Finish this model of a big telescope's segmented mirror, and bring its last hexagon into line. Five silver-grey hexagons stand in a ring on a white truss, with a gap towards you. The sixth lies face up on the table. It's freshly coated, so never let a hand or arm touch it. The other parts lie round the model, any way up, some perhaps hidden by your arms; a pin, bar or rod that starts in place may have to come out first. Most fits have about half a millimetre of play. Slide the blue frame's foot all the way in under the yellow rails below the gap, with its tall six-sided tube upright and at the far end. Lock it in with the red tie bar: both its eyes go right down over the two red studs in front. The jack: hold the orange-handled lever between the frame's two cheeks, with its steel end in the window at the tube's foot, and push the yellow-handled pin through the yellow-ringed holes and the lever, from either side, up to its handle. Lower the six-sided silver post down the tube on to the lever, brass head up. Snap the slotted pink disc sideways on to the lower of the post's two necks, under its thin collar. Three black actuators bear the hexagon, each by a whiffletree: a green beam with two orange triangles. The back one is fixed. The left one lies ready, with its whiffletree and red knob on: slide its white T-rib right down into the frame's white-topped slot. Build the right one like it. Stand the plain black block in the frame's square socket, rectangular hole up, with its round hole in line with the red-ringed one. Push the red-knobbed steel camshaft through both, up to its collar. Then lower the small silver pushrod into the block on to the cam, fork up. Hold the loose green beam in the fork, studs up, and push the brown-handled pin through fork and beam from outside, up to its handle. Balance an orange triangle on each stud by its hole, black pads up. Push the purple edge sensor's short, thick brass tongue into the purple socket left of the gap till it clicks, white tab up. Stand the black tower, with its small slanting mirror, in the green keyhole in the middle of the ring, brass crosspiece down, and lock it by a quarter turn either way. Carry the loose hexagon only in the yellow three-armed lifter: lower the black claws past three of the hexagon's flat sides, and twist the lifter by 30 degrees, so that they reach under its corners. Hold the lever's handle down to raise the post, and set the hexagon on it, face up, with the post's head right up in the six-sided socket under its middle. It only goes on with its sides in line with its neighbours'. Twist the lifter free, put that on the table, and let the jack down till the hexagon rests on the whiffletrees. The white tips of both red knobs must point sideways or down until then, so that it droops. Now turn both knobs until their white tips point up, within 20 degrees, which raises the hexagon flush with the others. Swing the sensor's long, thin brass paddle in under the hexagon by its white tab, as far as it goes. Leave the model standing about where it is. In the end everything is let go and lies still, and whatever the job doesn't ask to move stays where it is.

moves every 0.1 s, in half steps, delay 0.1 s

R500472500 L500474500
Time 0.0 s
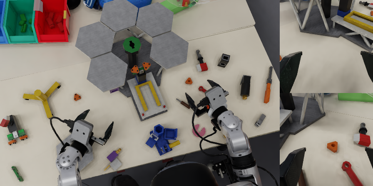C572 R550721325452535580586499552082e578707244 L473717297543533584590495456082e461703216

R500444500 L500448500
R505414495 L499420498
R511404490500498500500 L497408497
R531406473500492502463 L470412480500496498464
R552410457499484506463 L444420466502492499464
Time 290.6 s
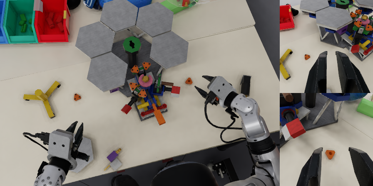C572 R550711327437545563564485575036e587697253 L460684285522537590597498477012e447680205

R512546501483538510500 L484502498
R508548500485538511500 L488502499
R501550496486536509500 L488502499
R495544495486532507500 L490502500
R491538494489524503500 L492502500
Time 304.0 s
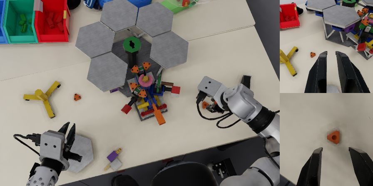C572 R561723311477597513557503582036e588674270 L459684285521538590597499478012e448680204

R497516503500498498500
R494530507
R492538506
R500526502
R500522500499500496500
R500520502
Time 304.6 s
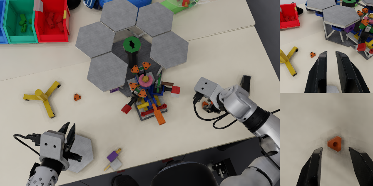C572 R559728312478597513557502582036e587677271 L459684285521538590597499478012e448680204

R500522502
R500518502
R498518501
R498520500
R498520500
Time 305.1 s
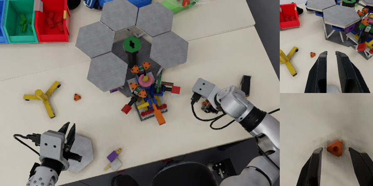C572 R559731312479597513557502582036e586678271 L459684285521538590597499478012e448680204

R498514500
R500510498500500500464
R500506498500500500464
R500504498500500500479e502492500
R501504496500500498480e501492502
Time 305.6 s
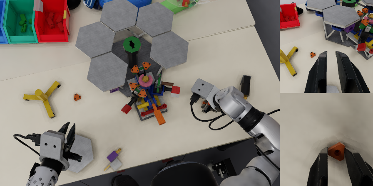C572 R559732313479597514557500582021e586679271 L459684285521538590597499478012e448680204

R498506491496500501480
R497504495
R499504496
R499504496
R499504496
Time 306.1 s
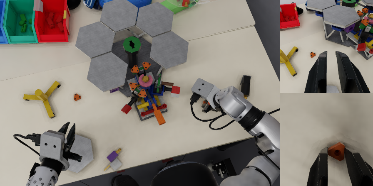C572 R559732313479597514557500582021e586678272 L459684285521538590597499478012e448680204

R499504496
R499504496
R499504496
R499504496
R499504496
R497480495
R495458495497498503490
R482446491496498517490
R469448490494498532490
R458450488493496544490
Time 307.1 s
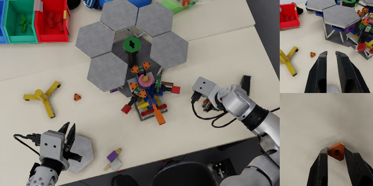C572 R556726311471595510556508582021e587675271 L459684285521538590597499478012e448680204

R455448491495494546490
R452446493495496546490
R454446493495496546490
R457446492493496546490 L512472503506508499525
R456446493493496546490 L521444505511516498525
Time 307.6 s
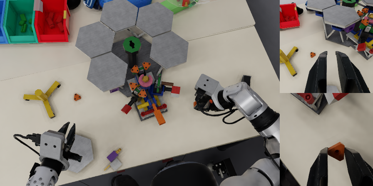C572 R545718308441581502546531583021e590675269 L459683285521538590597500477023e447679205

R458448494493498544490 L529422507515524496514
R462454495494498540490 L534420506516526494500
R468460494496498534490 L530430505516524494500
R466458494496498534490 L534430506518526492500
R463454493494498540490 L537428507521530491500
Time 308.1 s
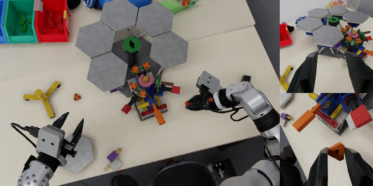C572 R537711306421562497534547582021e590677267 L466667287538526589592502460036e445673209

R470462495497498530490 L530448505514522493500
R470458495496498532490 L529454507514524493500
R465452491495496538490 L537452509516530492500
R459446490493496546490 L543450510523536491500
R459444490493496548490 L543460510523536489500
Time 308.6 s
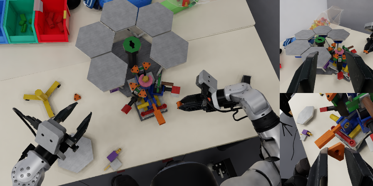C572 R527704303408538492517558579021e588682267 L474655288558512581581505441036e443669214

R459444490493496548490 L543474510523536491500
R459444490493496548490 L545484511523536491500
R459442490493498546490 L545498511521536491500
R461444491493498546490 L542512512520536493500
R462444489493496546490 L540526514522536493500e501548554
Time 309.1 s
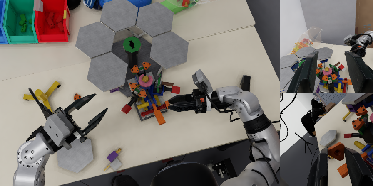C572 R516693300401504488494565575021e584689267 L485650289579494561561513422036e443670221

R462444487493496546490 L539540516520534493500e508564560
R464444489493496546490 L542554514520534495500
R464446489493496546490 L545562511521534499500
R464448487493496544490 L543568510523534499500
R467452490492496539490 L539566508523530499500
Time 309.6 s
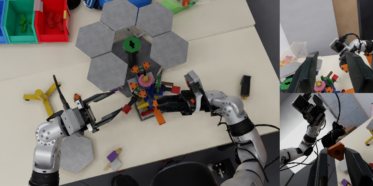C572 R506682297406470486469563571021e577697266 L494662292591481537540523411036e447682232

R475462492495496530490 L531554508518524500500
R485476494498498516490 L526544504514520501500
R493488494499498506490 L522534501512516501500
R495492495 L520528501513514499500
R496492493 L516520500510512500500
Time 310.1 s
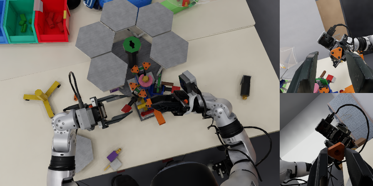C572 R503678297410459486462561570021e572700266 L499673293595477522529530409036e453691239

R496492493 L516514500510510500500
R496492493 L515510499508510500500
R497492495 L515508497508510500500
R499496498 L515506497508510500500
L515506497508510500500
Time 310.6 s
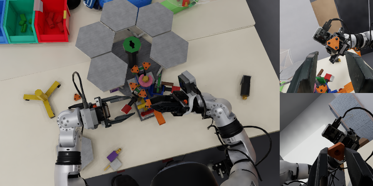C572 R502677296410458485460561569021e572700266 L500678294596476517524532409036e456693242

L515502499508508500500e503492515
L513498499506506499500e498490510
L509492496505506497500
L509488496505504497500
L507486498
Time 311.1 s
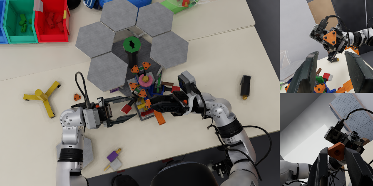C572 R502677296411458485460561569021e572699266 L501680294596476515523534409037e456693243

L507486498
L507486498504504499500
L507490498
L505494497
L502496499
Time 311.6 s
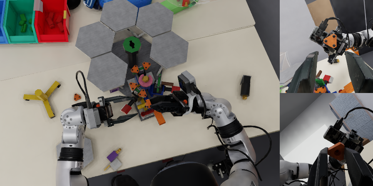C572 R502677296411458485460561569021e572699266 L502679293596476513521535409037e456692244

hold
hold
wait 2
L512496503
L522494503
L528494505
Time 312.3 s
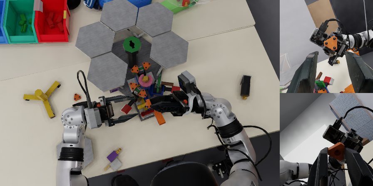C572 R502677296411458485460561569021e572699266 L503677294596475513522536409037e456692244

L520498503
L518500502498502500500
L518500502
L518500502
L518498502
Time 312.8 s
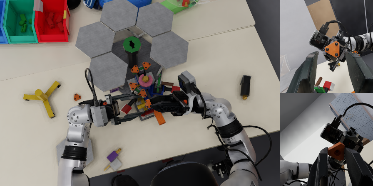C572 R502677296411458485460561569021e572699266 L507676294596474513522535409037e457692245

L518498500
L518500500
L512502501500500500464
L508502502500500500464
L504502501502500500479e496494501
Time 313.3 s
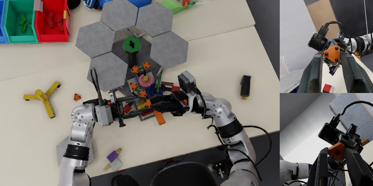C572 R503677296411458485460561569021e572699266 L509676294596475513521535409021e457692245

L504500501500500500480e496494501
L502502500500500500480
L502502500500500500480
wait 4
R499500498500500500514
R499500498500500500509
